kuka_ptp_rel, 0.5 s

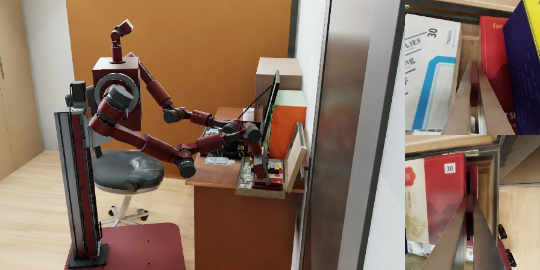R joints 145 -106 -77 -51 -20 83 21, 660 -186 56, 36 1 -93, -32 -94 -13, 0. L joints -129 -120 114 -38 14 48 -25, 720 5 28, 54 -29 -79, -32 -94 12, 0. Camera 129 -1766 887, 13 93 -34, 99 -14 0

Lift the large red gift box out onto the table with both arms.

R: PTP_REL {A1 -1.15, A2 0.96, A3 0.13, A4 -2.38, A5 0.87, A6 1.05, A7 -1.50}
L: PTP_REL {A1 0.37, A2 -0.62, A3 0.42, A4 0.42, A5 0.93, A6 -0.30, A7 -1.06}
